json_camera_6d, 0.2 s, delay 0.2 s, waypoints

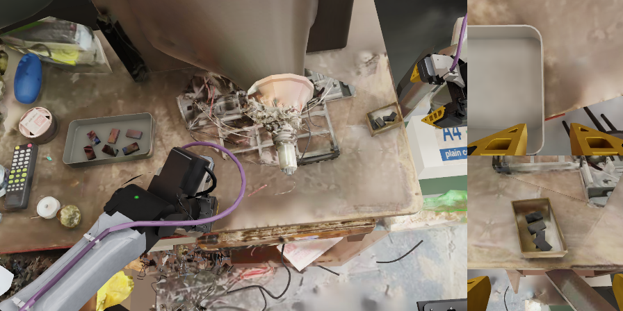R 385 -117 873, -64 32 70, -8 -93 36, 87. L -66 100 820, 22 7 97, 96 15 -23, 27. Camera 869, -15 -39 -91
{"right": {"position": [0.385, -0.117, 0.873], "rotation": [-0.764, -0.174, -0.622, -0.079, -0.930, 0.358], "gripper": 0.087}, "left": {"position": [-0.066, 0.100, 0.820], "rotation": [0.163, -0.986, 0.037, 0.962, 0.151, -0.229], "gripper": 0.027}}

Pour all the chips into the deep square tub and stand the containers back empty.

{"right": {"position": [0.372, -0.110, 0.864], "rotation": [-0.716, -0.236, -0.656, -0.077, -0.909, 0.411], "gripper": 0.086}, "left": {"position": [-0.067, 0.101, 0.820], "rotation": [0.160, -0.986, 0.034, 0.963, 0.149, -0.225], "gripper": 0.026}}
